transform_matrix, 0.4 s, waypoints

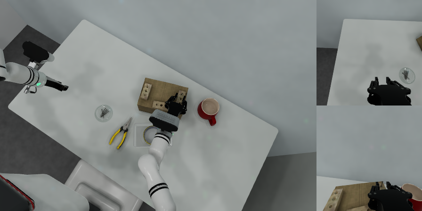R 549 -170 154, 92 10 -37, 12 -99 2, 27. L 354 285 158, 25 0 -97, 0 -100 0, 29. Camera 258 -222 986, 25 13 -96, 49 -87 1
right matrix: 0.362 0.117 0.925 0.549 0.064 -0.993 0.101 -0.170 0.930 0.023 -0.367 0.154; gripper: 0.027
left matrix: 0.968 -0.005 0.251 0.354 -0.005 -1.000 0.000 0.285 0.251 -0.002 -0.968 0.158; gripper: 0.029

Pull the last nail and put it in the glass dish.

right matrix: 0.306 0.076 0.949 0.575 0.024 -0.997 0.072 -0.170 0.952 0.001 -0.307 0.142; gripper: 0.028
left matrix: 0.968 -0.004 0.252 0.354 -0.004 -1.000 0.000 0.285 0.252 -0.001 -0.968 0.158
